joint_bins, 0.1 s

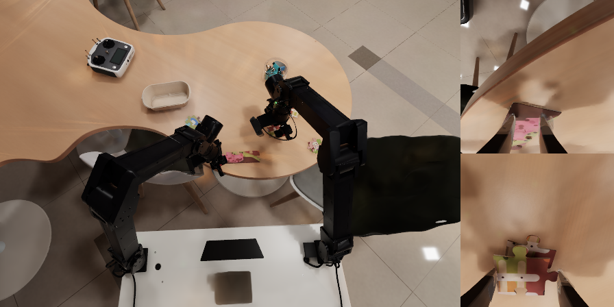R joints 15 129 105 -64 1 -89, 434 -186 25, 0 0 -100, 96 27 0, 55. L joints -38 112 73 -32 11 -146, 327 22 15, 11 -33 -94, 95 33 0, 23. Camera 11 -4 805, 39 -1 -92, -4 -100 -1

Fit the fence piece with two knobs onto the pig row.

133 115 109 134 128 137 144 128 128 128 128 128 128 65
